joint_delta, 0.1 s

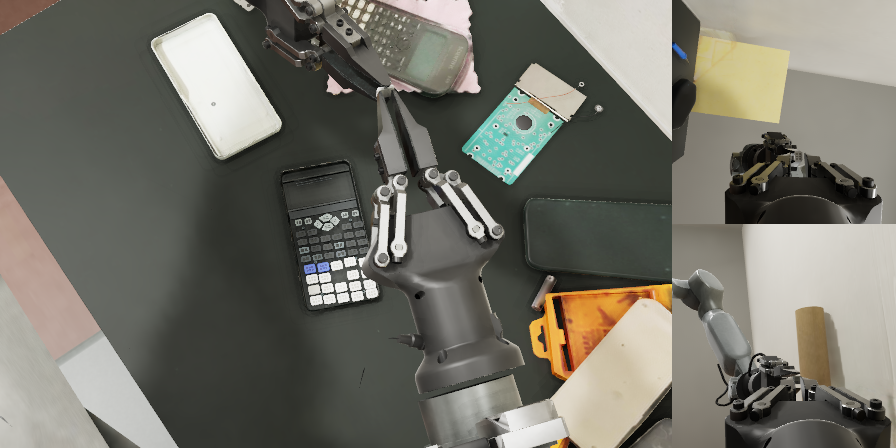R joints 9 17 -90 120 65 44 -14, 350 -2 372, 34 93 16, 94 -33 -10, 10. L joints -42 -44 125 -104 -148 24 66, 352 15 371, 4 -99 14, 15 15 98, 17. Camera 143 -227 949, 21 29 -94, 81 -58 0

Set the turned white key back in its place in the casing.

R500500500500500500500494 L500499499500499499499495
